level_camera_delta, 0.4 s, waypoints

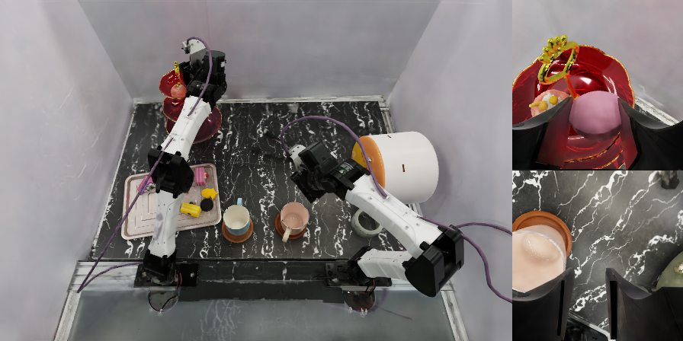R 152 794 394, -21 87 44, 76 -14 63, 33. L -239 676 781, -61 22 76, 79 3 62, 45. Camera 953, -2 86 51, 100 2 0

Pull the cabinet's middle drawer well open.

R548505518491475455499 L494508503500498499455
